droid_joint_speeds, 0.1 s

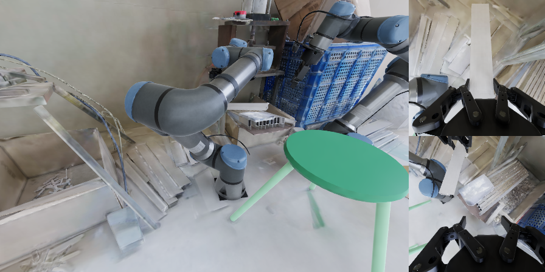R joints -4 -58 -100 -96 81 27, 197 -16 441, 18 26 -95, 84 -55 1, 87. L joints 48 -128 116 -78 -75 -92, 297 309 319, 17 18 -97, 75 -66 1, 59. Camera -537 519 667, 83 -12 -54, -15 -99 0

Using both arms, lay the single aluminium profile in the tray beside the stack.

[0.04, -0.09, 0.04, 0.07, 0.02, -0.04, 0.00, -0.18, 0.06, -0.08, 0.15, -0.02, -0.37, 0.78]
